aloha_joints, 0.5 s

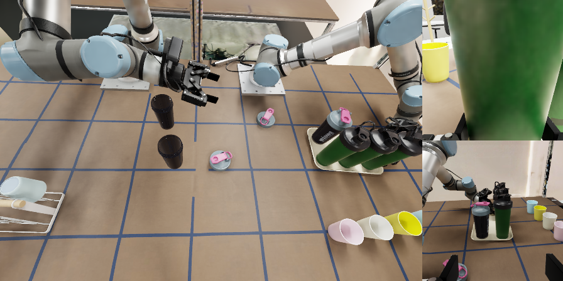R joints 98 -74 93 32 20 -230, 417 73 323, 8 96 -26, 100 -9 -1, 88. L joints -19 -138 -83 -107 30 151, 527 772 50, 69 -68 -25, -70 -71 1, 71. Camera 819 15 709, -50 7 -86, 2 100 6
[-0.339, -2.405, -1.450, -1.860, 0.522, 2.636, 0.81, 1.715, -1.283, 1.617, 0.567, 0.350, -4.011, 1.00]

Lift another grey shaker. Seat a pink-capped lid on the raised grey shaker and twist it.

[-0.283, -2.324, -1.390, -1.971, 0.590, 2.631, 1.00, 1.715, -1.283, 1.617, 0.567, 0.350, -4.011, 1.00]
